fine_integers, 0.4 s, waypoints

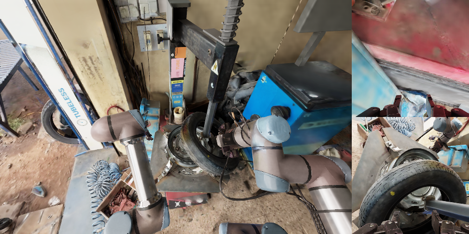R 327 -104 1054, 43 22 -87, 85 23 48, 52. L 692 342 546, 13 -41 -91, -89 -44 8, 41. Camera -72 74 1627, 69 4 -72, 6 -100 0
32652,-10426,105442,16994,22770,6612,5152,69191,34228,54599,24036,-14620,4691,4087

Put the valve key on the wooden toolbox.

32644,-10429,105420,16991,22771,6613,5170,78412,23745,69328,20601,-19279,3803,4070
